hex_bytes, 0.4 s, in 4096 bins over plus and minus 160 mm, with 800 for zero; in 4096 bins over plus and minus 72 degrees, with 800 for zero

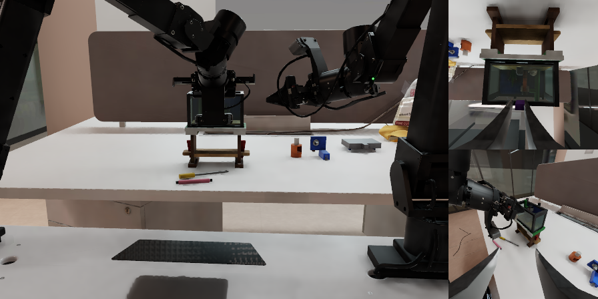R 113 88 816, -77 25 58, 61 6 79, 59. L -19 91 914, 4 50 87, -100 1 4, 19. Camera 264, 0 23 97, 100 0 0

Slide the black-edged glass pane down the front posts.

7BF89E7E37BF7EA81C4F77F98126878548047F1CA5
